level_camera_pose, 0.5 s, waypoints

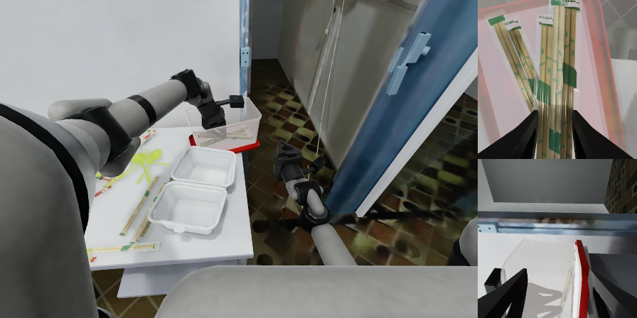R 126 469 500, -23 -6 97, -1 100 6, 52. L -58 461 571, 36 93 4, 13 -1 -99, 29. Base. Camera 510, -1 72 70, 100 1 0
R531617375477494597499600506052 L486615393536593504513499401029 B500500500

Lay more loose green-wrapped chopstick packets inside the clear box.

L486615393536593504513499401045
